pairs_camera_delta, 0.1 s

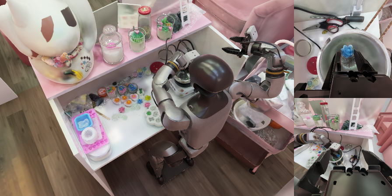R 367 -244 956, -78 -30 55, 59 -65 48, 82. L 219 -152 1148, 43 21 88, 47 78 -41, 29. Camera 1005, 1 -54 -84

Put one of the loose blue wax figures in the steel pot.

R: position x=+0 y=+0 z=+0 | L: position x=+0 y=+0 z=+0 grip=+13
